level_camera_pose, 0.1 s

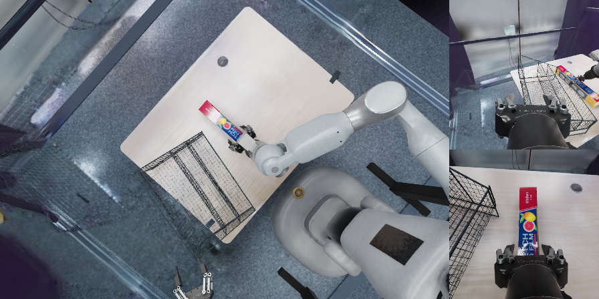R 36 1138 108, -34 87 37, 66 -6 75, 68. L -115 882 -310, -36 58 73, 90 1 43, 71. Camera 1168, 0 100 4, 100 0 0
R509784277466587537566494575068 L471720173464558573590501543071

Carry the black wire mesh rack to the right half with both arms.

R512771272466588533569500572068 L466722181462561570588500547050
